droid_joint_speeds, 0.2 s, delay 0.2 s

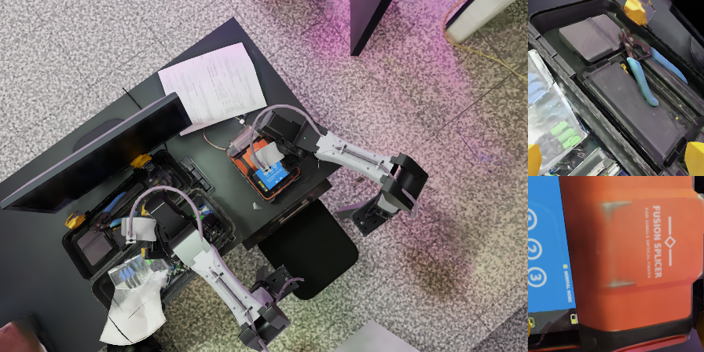R joints 25 97 74 -49 -8 -66, 332 -49 117, 22 27 -94, 97 0 23, 94. L joints 6 83 79 -55 -33 -40, 335 356 242, 37 59 -72, 83 -56 -3, 82. Camera 168 108 1429, 9 -7 -99, -59 -81 0

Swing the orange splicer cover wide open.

[0.01, -0.07, 0.09, -0.15, -0.01, 0.02, 0.00, 0.03, -0.11, -0.02, -0.11, 0.12, 0.15, 0.00]
